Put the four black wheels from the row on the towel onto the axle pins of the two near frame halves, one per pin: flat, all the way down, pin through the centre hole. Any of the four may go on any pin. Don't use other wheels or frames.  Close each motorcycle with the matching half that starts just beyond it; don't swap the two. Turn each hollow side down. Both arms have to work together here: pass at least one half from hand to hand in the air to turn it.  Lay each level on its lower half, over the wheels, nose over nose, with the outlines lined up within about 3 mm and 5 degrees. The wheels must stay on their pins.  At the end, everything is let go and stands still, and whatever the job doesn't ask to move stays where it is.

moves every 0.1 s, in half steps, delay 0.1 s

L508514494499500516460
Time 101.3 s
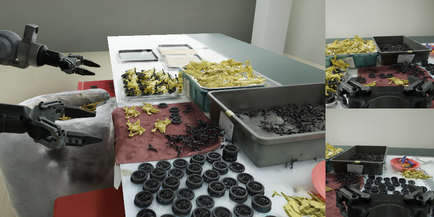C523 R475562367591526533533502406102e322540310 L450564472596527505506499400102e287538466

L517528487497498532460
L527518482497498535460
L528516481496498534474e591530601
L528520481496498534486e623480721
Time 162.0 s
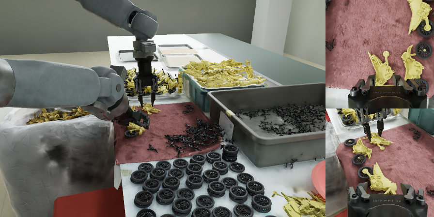C523 R481604449520569569596501472074e435523317 L486606492504599487406500467038e404489513

L500500500500500500492
hold
R500488500 L500470497496500498490
R500478500 L501440494493500498490
R501470502 L504424492492498496490
R501478502 L503454490495500496490
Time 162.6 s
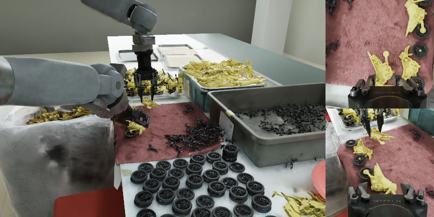C523 R481602448520569569596501472074e435522316 L486599492505599484406500467038e402486516

R497446487504500502500e508470471 L501456479484498492490
R494412469509500505500e506454445 L501446466470496488490
R506406475520500510500 L507438467465496484490
R507428487531500517500 L506444462465496484490
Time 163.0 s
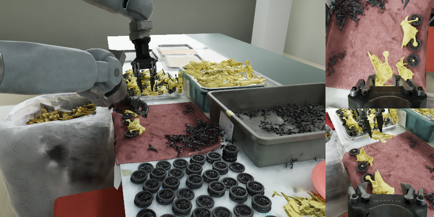C523 R480590445517566573596506472074e436517310 L487588487512595470407501465038e395484521

R513448490533502520500 L502450460463496485490
R517460487530504520500 L502450463463496485490
R517460489530502520500 L504450466465494484490
R517460492532502521500 L505450464465494484490
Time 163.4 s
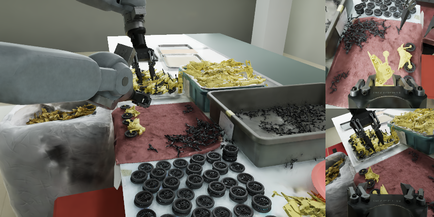C523 R481578444509549587593526476074e432517304 L488577480523582447408502461038e386485527

R520462490532504521500 L503450465466496486490e461528515
R518464491532504521500 L503450465466496486490e465530510
R517464492532504521500 L503448465463494485490
R517462492532502518500 L504450466463494485490
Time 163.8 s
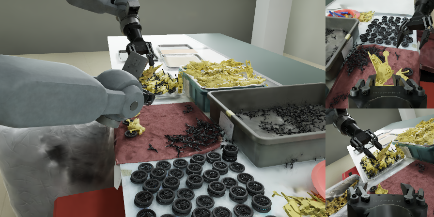C523 R484569443504528596588545483074e430520303 L489565472534563430409501458038e378490530

R514460495533502520500 L504450466465496484490
R518462494532502521500e482536519 L504450466466496486490
R515462496532502521500 L503450468465494487490
R516460495532504521500 L503450468463494485490
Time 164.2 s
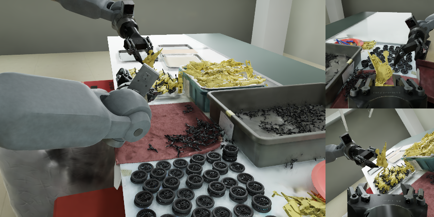C523 R486560442502505600580560496074e427525306 L490554465542538418411500455038e374494531

R514462495532504521500 L503452468466496486490
R514462495533502520500 L503452468466496486490
R515462496533502520500 L503448465465496484490e490540490
R516462495532502521500 L500452464465496487490e490544487
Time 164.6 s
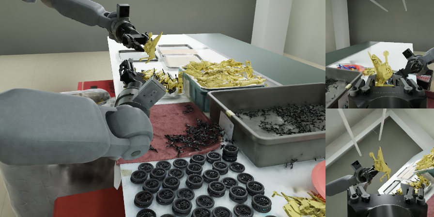C523 R488551441504482598570571510074e424531311 L491543459548512413413498452037e372500530

R515460496532502521500 L502450463463494485490
R514460499533502523500 L502448463463496485490
R509468511522500516500 L500474477479498493490
R505480519511500507500 L501494492
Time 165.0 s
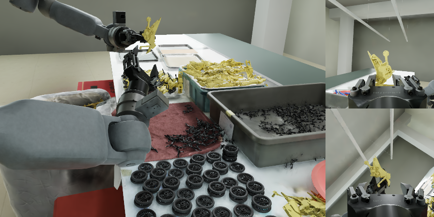C523 R491543441509462592559576526074e423536317 L492533452550486415414494450037e371507527

R506480518508500504500e494514522
R507484515507500502500e495512519
R506488511505502504500
R505490509
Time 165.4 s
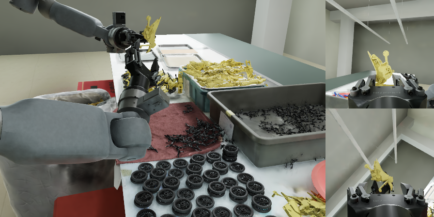C523 R492539444510457590557576530074e422539321 L492533452550485415414494450037e371508527

R501488512504500502500
R500486513
R503488510504500502500
R505492504
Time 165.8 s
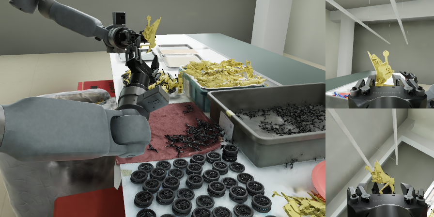C523 R492538446511455589556576532074e422539323 L492533452551485415414494450037e371508527

R502498503
hold
hold
hold
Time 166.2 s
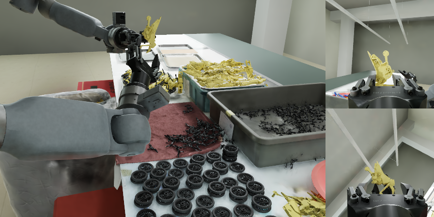C523 R492537446511455588556576532074e422539324 L492533452551485415414494450037e371508527

hold
R501494512500500503500
R502490519
R499484521500500503500
R499486518
R498486514
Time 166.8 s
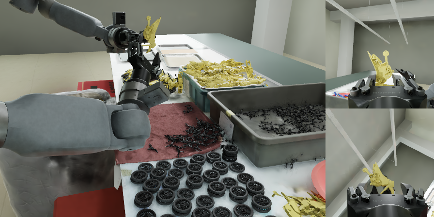C523 R493536449513456589555578531074e422539325 L492533452551485415414494450037e371508527

R501490514
R501488514
R503492513
R501494507
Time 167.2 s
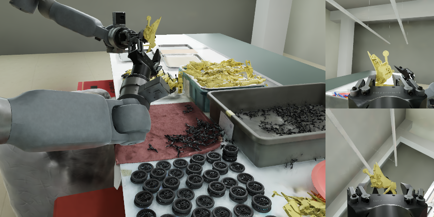C523 R493534452513456589555578531074e423539326 L492533452551485415414494450037e371508527

R502496506
R500498503498500501476
R500498503498500501476
R499496498500500500482
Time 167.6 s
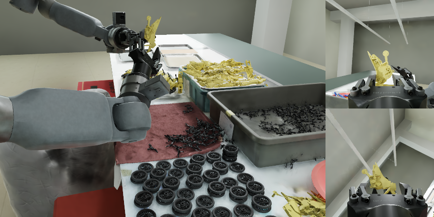C523 R493534453513456589554578531063e423539326 L492533452551485415414494450037e371508527

R499500498500500500493
R499500498500500500493
R499500498500500500493
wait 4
L500500500500500500514
L500500500500500500514
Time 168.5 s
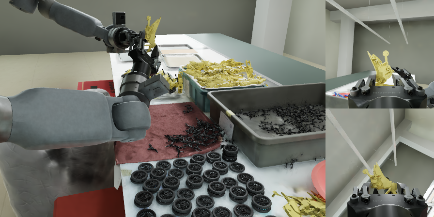C523 R493534453513456589554578531057e423539326 L492533452551485415414494450038e371508527

L500500500500500500511
hold
R500500500500500500504
R500500500500500500490
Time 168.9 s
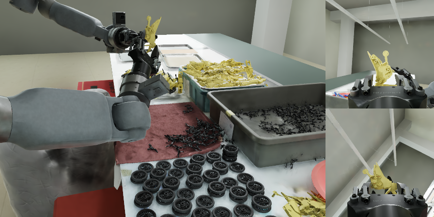C523 R493534453513456589554578531057e423539326 L492533452551485415414494450050e371508527

hold
R501500502500500500504 L484504525
L469508552
L468512563
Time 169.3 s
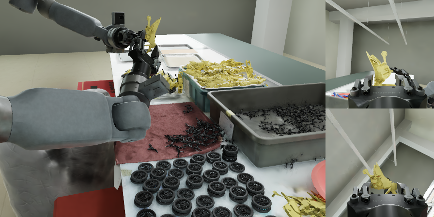C523 R493534453513456589554578530057e423539326 L490533454550484415413494450050e370507528

R507512489492500493500 L469508562500494500500
R514524482484500489500 L467504561500492500500
R519528475483500491500 L466502557500492500500
R510534490480498487490 L466494554500490500500e447490513
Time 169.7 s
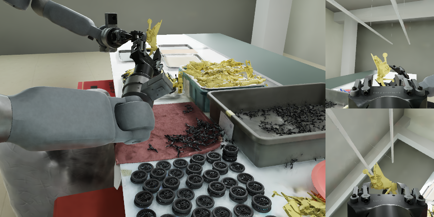C523 R495536451511461592558578526057e425537324 L483534467553485417416494447050e362504531

R501542504476498486504 L462492555500488500500e438484515
R501538507477500487500 L464492555500488500500
R498536507476500486500 L465490553500486500500
R496538508477498483490 L463490557500486500500
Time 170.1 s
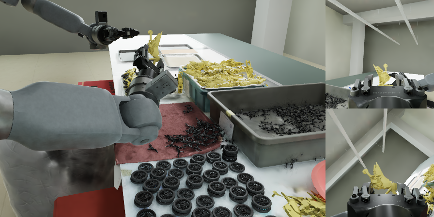C523 R495544451508476597564575514057e427534321 L476533478560484422420494440050e351500534

R498532507479498486490 L464492551500488500500
R499536508477500487504 L466492551500488500500
R496540508476500486500 L463492557500486500500
R495532509479498486500 L464492555500486500500e454468505
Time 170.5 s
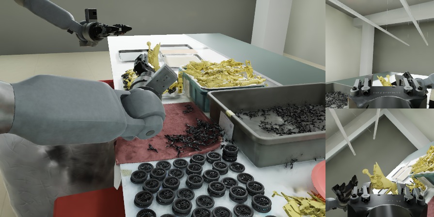C523 R495552453506491599572569502057e430531319 L469531490567484428426494433050e343493536

R495540509475498484500 L480498526501492502500e473488501
R496550511468498479500 L495498504
R494552512466498479500
R494550512467498480500e510488500
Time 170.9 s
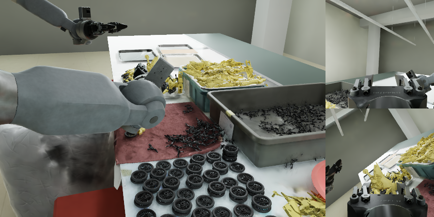C523 R495562454505511599580559489057e432527318 L465530494571485431430494429050e337490537

R493550511468496479500e508492504
R494550512468498479500
R495550516468498479500
R491550517467496480500
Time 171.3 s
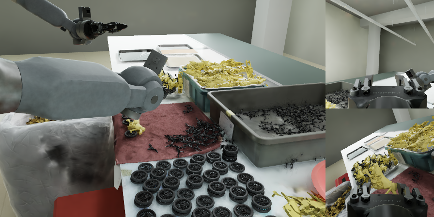C523 R495573456508533594588542477057e434525318 L465530495571485431430494429050e337490537

R491552515467496480500
R492548516467496477500
R491546515470498480490
R489538516475498484504 Le495512496
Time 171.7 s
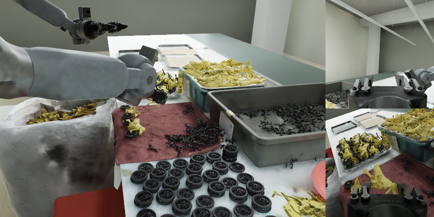C523 R495584458514553584593522471057e437522322 L465530495571485431430494429050e337490537

R491532512480498487500 Le495514496
R493518508489498493500
R496514505491498495500
R500516503489498493500
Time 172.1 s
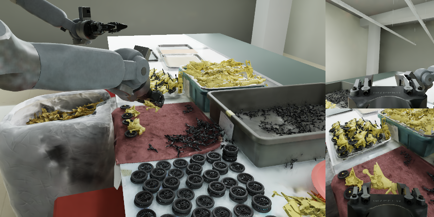C523 R494590460517562577594512469057e439521325 L465530495571485431430494429050e337491536

R498516507489498493500
R498518504489500493500
R498516504489500493500e514482515
R498514504491498495500e515478513
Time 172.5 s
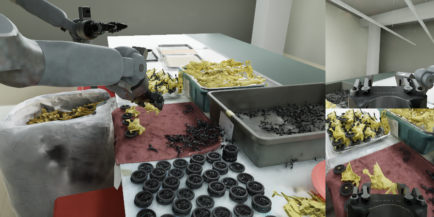C523 R494593460520566573595506469057e440521327 L465530495571485431430494429050e336491536

R498510504491498495500
R501508502495500496490
R498504501499500498504 Le496510498
Le496510498
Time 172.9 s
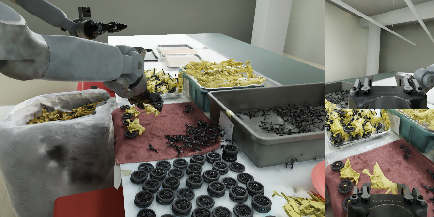C523 R493595461522569569595501469057e442518329 L465530495571485431430494429050e336492536

hold
hold
hold
R479504522
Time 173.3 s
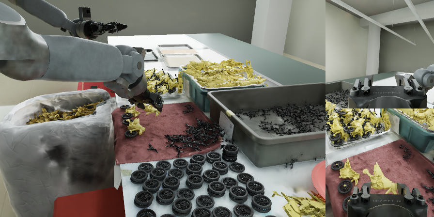C523 R493595461522569569595501469057e442518330 L465530495571485431430494429050e336492536

R457508543498498501500
R447506549
R451504548
R451508548500498500500e503500533
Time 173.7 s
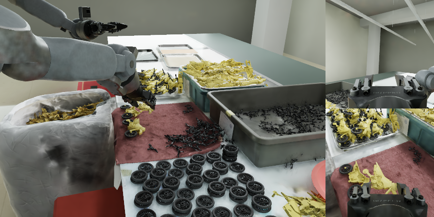C523 R487596468521569569595501469057e441520334 L465530495571485431430494429050e336492536

R451506548e506494534
R461504541
R470506533
R469508529498498501500
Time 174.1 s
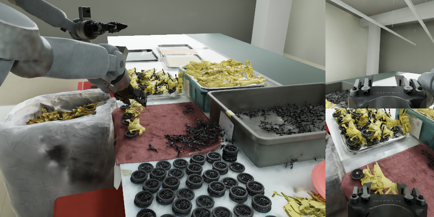C523 R479597477521569569595501470057e442520340 L465530495571485431430494429050e336493536

R474510522e506492524
R488506514e511486517
R498510507
R501514502
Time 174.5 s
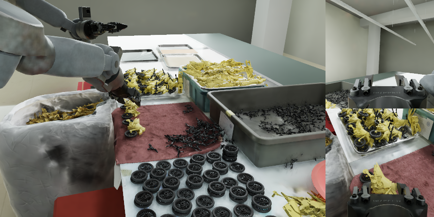C523 R474598481520569569596502471057e442520344 L465530495571485431430494429050e336493536

R500516500
R497518502
R498514501e506490508
R500514500e508488507
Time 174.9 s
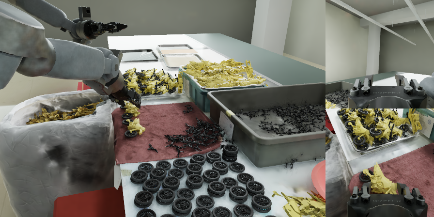C523 R473601481520569569596502471057e442521345 L465530495571485431430494429050e336493536

R506512498
R504506499
hold
hold
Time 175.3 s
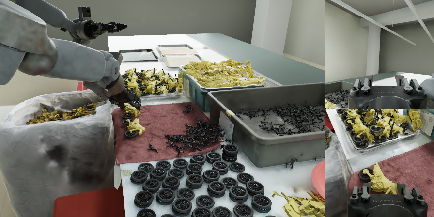C523 R474603481520569569596501471057e442520346 L465530495571485431430494429050e336493536

hold
R500504500
R500506500
R500508500
R500510500
R500508500
R500504500
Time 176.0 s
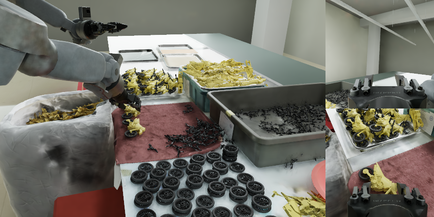C523 R474604481520569569596501471057e442520346 L465530495571485431430494429050e336493536

hold
hold
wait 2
R502500499500498500519
R500500500500498500519
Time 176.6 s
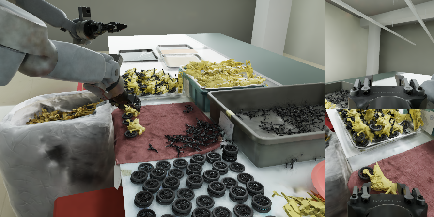C523 R474604482520570569596501471058e442520346 L465530495571485431430494429050e336493536

R503500498500500500514
hold
hold
hold
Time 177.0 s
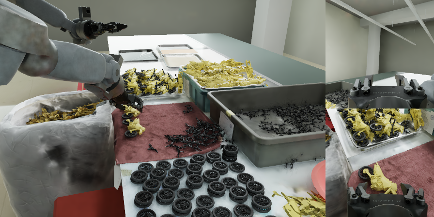C523 R474604481519570569596501472074e442520346 L465530495571485431430494429050e336493536

hold
R500482500
R500466500
R495436484
R489418466
R486428450
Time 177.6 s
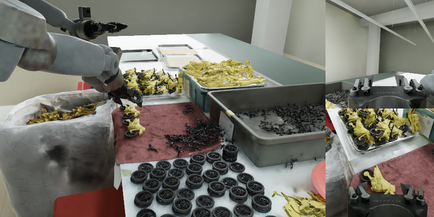C523 R473597478519570569596502471074e444517342 L465530495571485431430494429050e336493536

R482446443
R481468446e512462443
R482476443e510458444
R483482435
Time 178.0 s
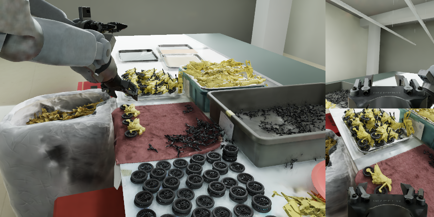C523 R471587468519569569596502471074e445511329 L465530495571485431430494429050e336493536

R483490435
R481488439
R480486435
R484490437e493464445
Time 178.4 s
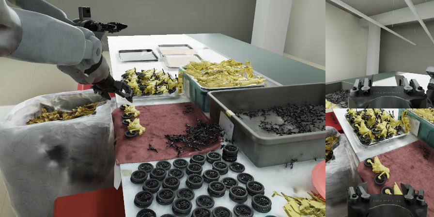C523 R468584455519569569596502471074e444506317 L465530495571485431430494429050e336493536

R482490438e491460446
R484488437
R483490439
R486494465
